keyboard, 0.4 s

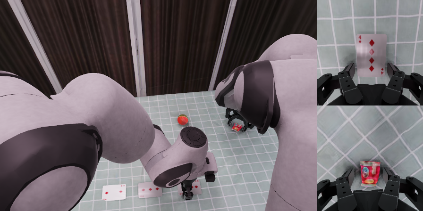R 349 791 570, -1 100 -1, 84 0 -54, 54. L 87 791 299, 1 100 -1, 8 -1 -100, 61. Camera 809, -1 75 66, 100 1 0

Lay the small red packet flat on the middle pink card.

R> r2 x37 L> z17
